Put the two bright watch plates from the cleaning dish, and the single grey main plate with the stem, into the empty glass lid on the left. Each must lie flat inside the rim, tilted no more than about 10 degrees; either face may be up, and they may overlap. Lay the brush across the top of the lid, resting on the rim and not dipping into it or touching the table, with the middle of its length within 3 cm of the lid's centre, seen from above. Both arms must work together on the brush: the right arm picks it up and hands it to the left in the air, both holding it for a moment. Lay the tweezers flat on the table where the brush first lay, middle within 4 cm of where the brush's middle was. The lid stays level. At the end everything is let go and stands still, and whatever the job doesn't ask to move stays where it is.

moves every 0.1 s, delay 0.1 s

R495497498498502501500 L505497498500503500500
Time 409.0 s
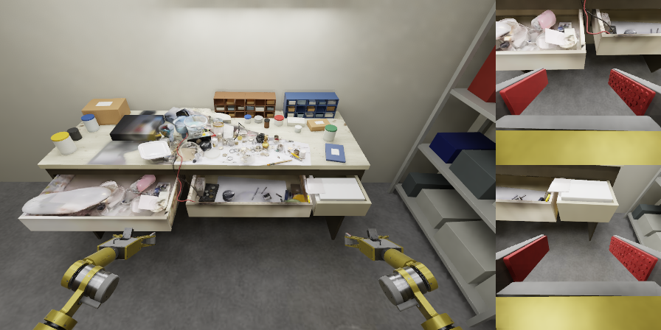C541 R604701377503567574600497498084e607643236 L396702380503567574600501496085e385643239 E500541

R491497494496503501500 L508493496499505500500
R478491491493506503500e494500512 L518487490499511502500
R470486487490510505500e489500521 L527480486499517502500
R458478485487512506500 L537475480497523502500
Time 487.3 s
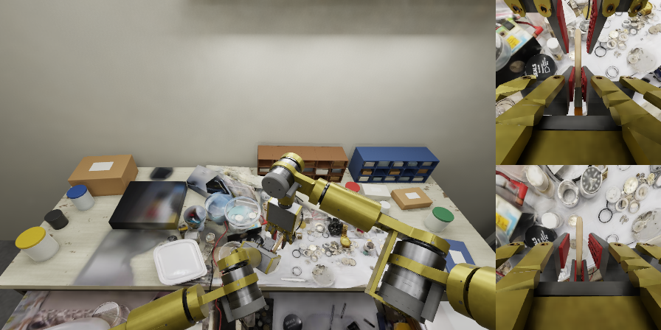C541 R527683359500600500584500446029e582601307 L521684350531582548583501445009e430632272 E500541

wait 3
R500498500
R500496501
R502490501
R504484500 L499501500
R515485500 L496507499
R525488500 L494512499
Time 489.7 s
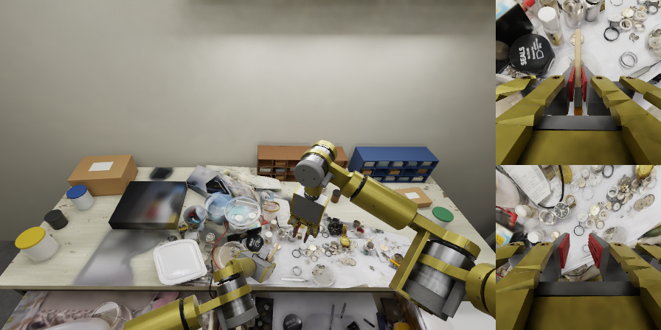C541 R544675360500600500584500445029e597604308 L518696349532582548583501444009e426635268 E500541

L500502500
L500503500
L500502500
L500502500
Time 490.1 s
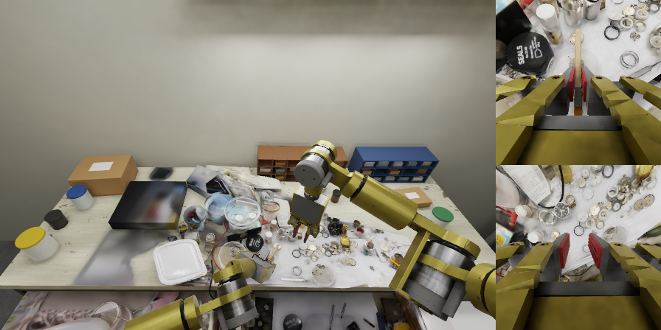C541 R544675360500600500584500445029e597604308 L518697349532582548583500444009e426635268 E500541

L500503500
L500503500
L500500500
L500500500
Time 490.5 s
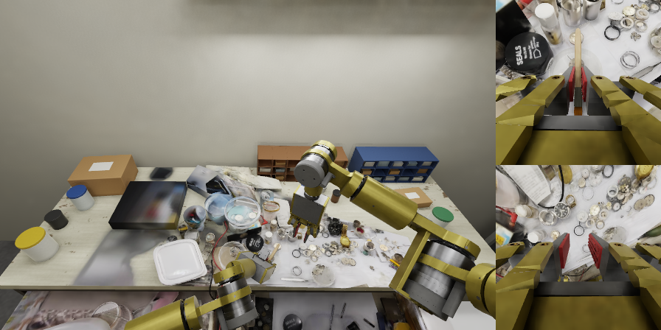C541 R544675360500600500584500445029e597604308 L518697350532581548583501444009e426635268 E500541

hold
hold
L500500500500500500519
L500500500500500500519
L500500500500500500514
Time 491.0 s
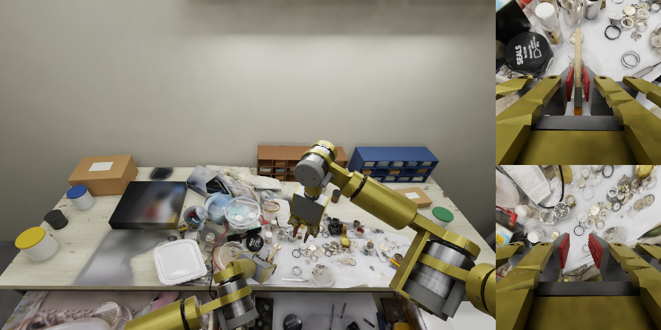C541 R544675360500600500584500445029e597604308 L518697350532581548583501444019e426635268 E500541

hold
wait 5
L500499499
L499498498
L497493495
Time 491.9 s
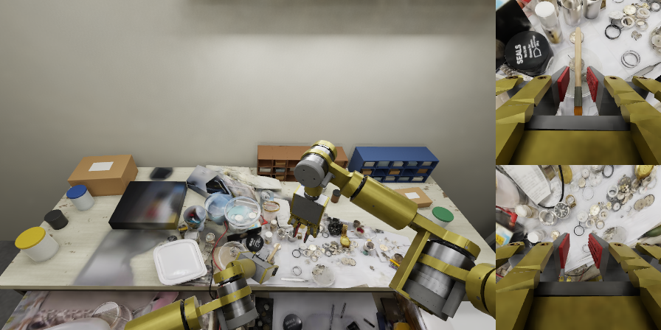C541 R544675360500600500584500445029e597604308 L518697349532582548583500445026e426636267 E500541

L496488493
R500500498500502500500 L493480489
R500501497500503500500 L491475485
R500504490501512500507 L484472485e495506486
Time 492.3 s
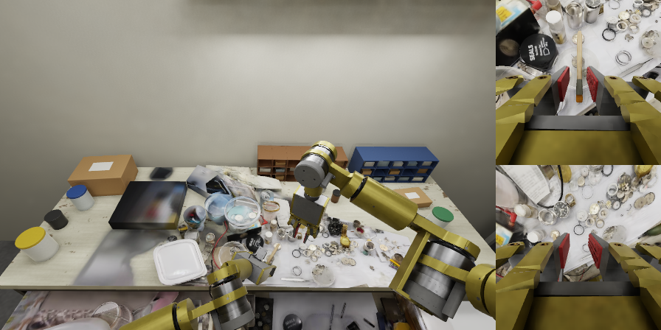C541 R544675359500600500583500444029e597605307 L515691346531582548584500445026e424637265 E500541

R499506483501521500507 L476470487e492507486
R498509478500526500505 L466471492
R497510475500529501500 L457472497
R497510474500529501500 L455475500
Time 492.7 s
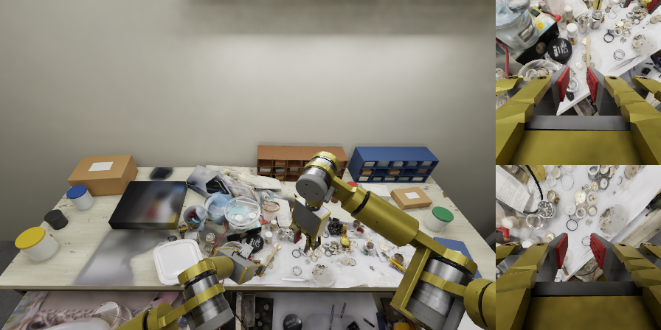C541 R544678352500600501558501419034e596612302 L503678342532582548583500445026e419640261 E500541

R498510474499530500500 L457477501
R497510474499529500500 L468483501
R496510474500529500500 L480489500e495502495
R497514479500522501500 L491494500e501501494
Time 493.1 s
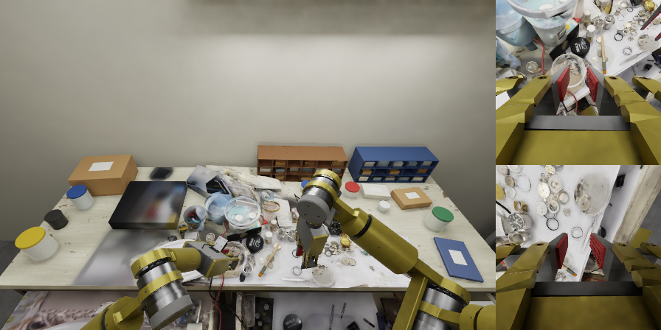C541 R543682341500600501514501401034e594622293 L487669342532582548583500445026e411641261 E500541

R498518484500515501500e504512486 L499499499
R499514492500508500500e507505495
R501510498
R501505500
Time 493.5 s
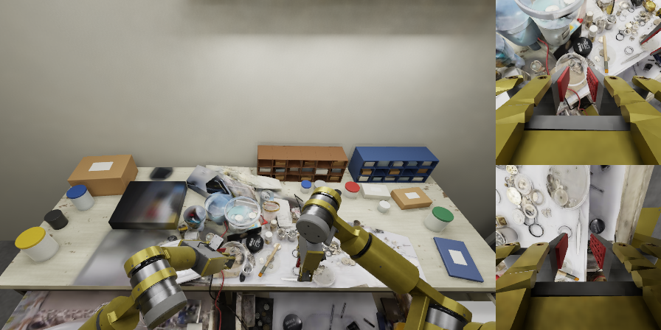C541 R542687336499600501495501400034e594627287 L485669342532582548583500445026e411642260 E500541

hold
hold
hold
R495505500500501500487
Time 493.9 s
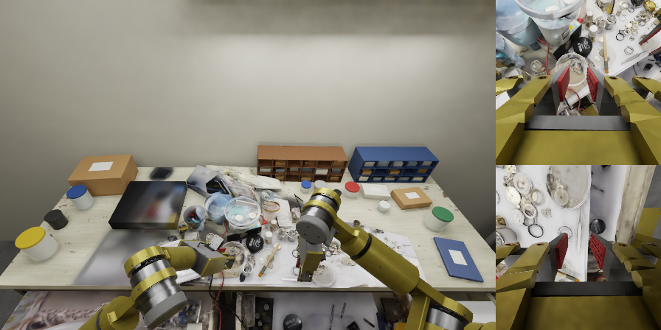C541 R542688336499600501495501400034e594627287 L485669341532582548583500445026e411642260 E500541

R491511499500502500487
R488516498499502500492
R486520498
R491519499
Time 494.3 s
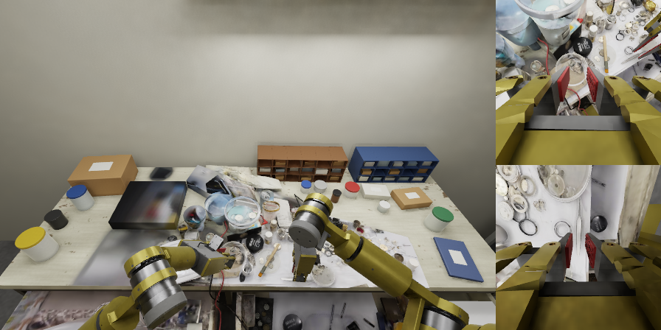C541 R539694336499600501493501400019e592628286 L485669341532582548583500445026e411642260 E500541

R497516499
R499511499
R500506500
R500503500e505498503
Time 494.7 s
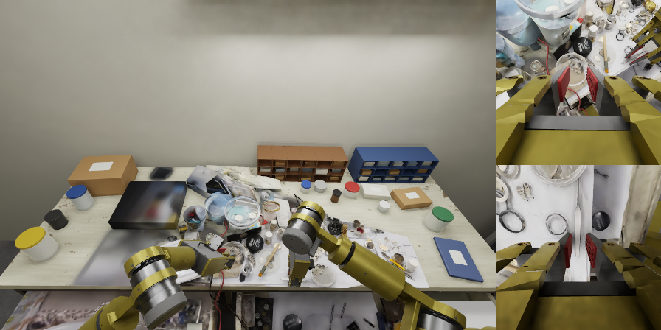C541 R537700336499600500492500400020e591628285 L485669341532582548583500445026e411642260 E500541

R500502500e505498504
hold
hold
hold
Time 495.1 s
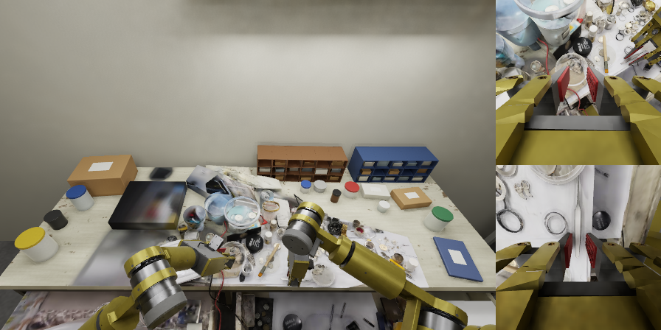C541 R536700336499600500492500400020e592628286 L485669341532582548583500445026e411642260 E500541

hold
hold
R500500500
hold
hold
hold
hold
R501500500
R501499500
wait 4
R499500500500501500495
R500500500500501500495
R500500500500500500495
R500500500500500500495
R500500499500500500495
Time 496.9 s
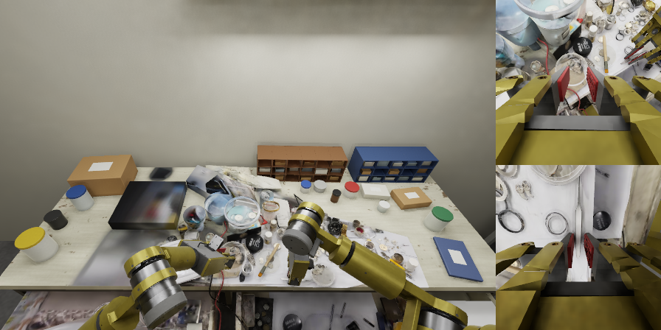C541 R536700336499600501492501400015e592628286 L485669341532582548583500445026e411642260 E500541

R500500499500500500495
R500500500500500500495
R500500500500500500495
R500500500500500500495
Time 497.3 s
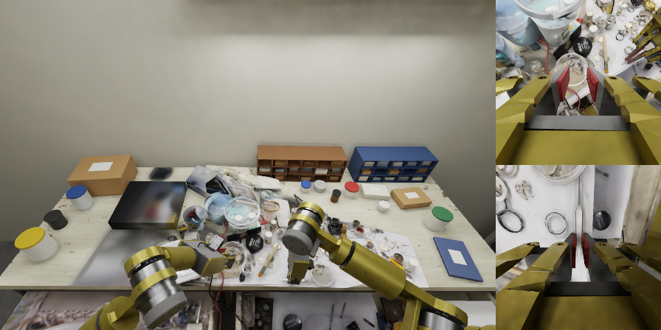C541 R536700336499600501492501400008e592628286 L485669341532582548583500445026e411642260 E500541

R500500500500500500495
R500500500500500500495
R500500500500500500508
hold
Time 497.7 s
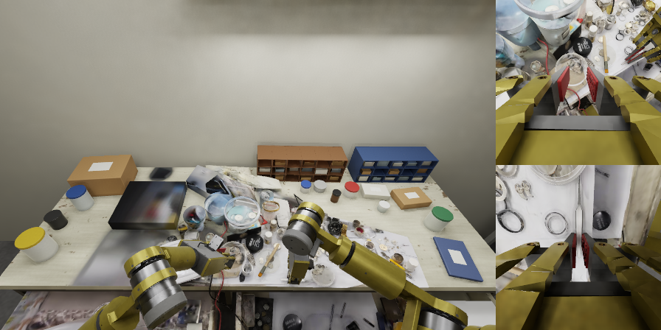C541 R536700336499600501492501400008e592628286 L485669341532582548583500445026e411642260 E500541

hold
hold
R499498500
R498495500
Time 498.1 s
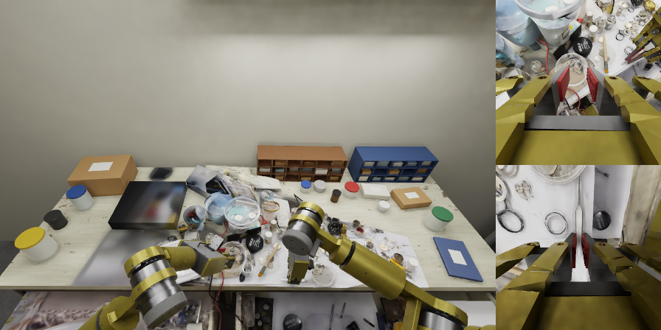C541 R536700336499600501492501400008e592628286 L485669341532582548583500445026e411642260 E500541

R499488501
R499483501
R509480501
R520478501
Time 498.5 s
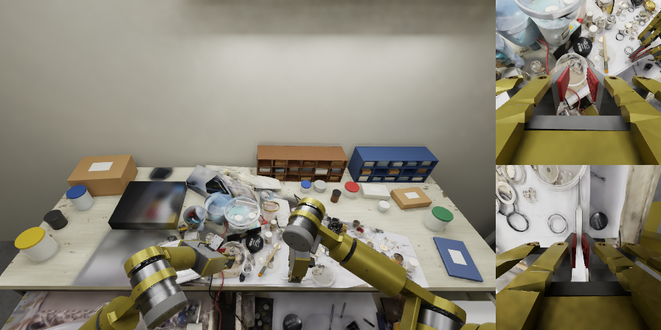C541 R537695335500600500492500400008e592627287 L485669341532582548583500445026e411642260 E500541

R538484502
R551490503
R560496503501499500500
R564499503501498500500
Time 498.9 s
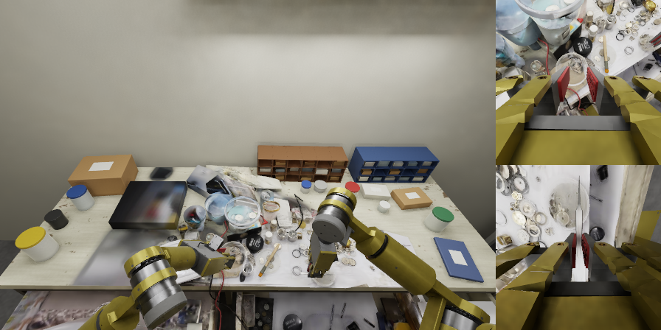C541 R554688336499600501493501400008e604628286 L485669341532582548583500445027e411642260 E500541

R565500502500498499500
R564500502
R562503502500499500500e535501481
R560505502e532500480
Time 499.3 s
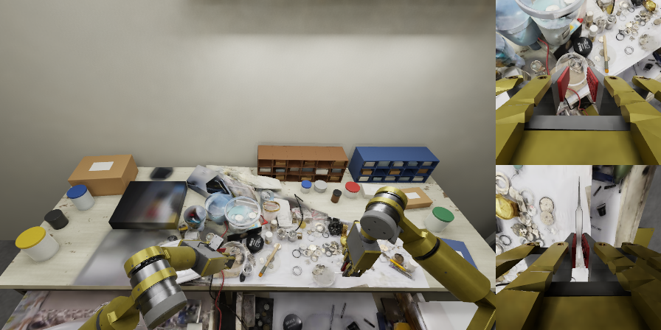C541 R582689336500600501497501400008e623628280 L485669341532582548583500445027e411642260 E500541

R548511501500500500500
R538516501
R523518499
R512518499
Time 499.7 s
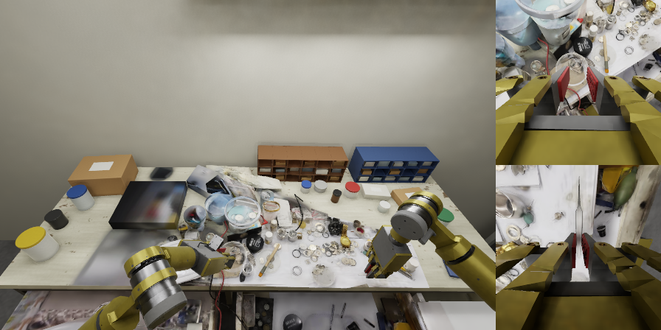C541 R600694337499600501497501400008e634628272 L485669341532582548583500445027e411642260 E500541

R504514500
R501509500
R500505500
R501503499e495503498
